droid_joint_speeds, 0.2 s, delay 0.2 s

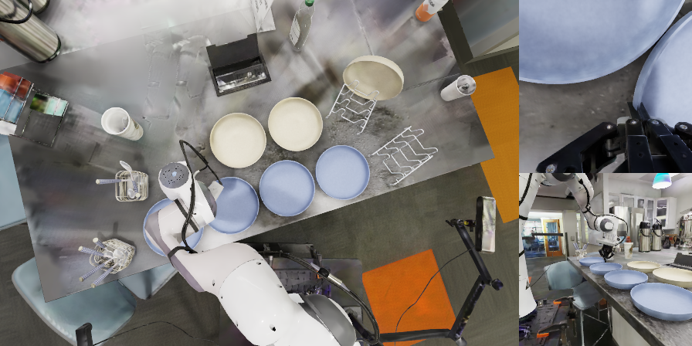R joints 25 25 16 -112 7 131 -28, 432 412 31, -20 10 -97, -86 46 23, 4. Camera 450 206 988, 10 -6 -99, 2 -100 6

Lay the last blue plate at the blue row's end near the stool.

[0.00, 0.00, 0.00, 0.00, 0.00, 0.00, 0.00, 1.00]
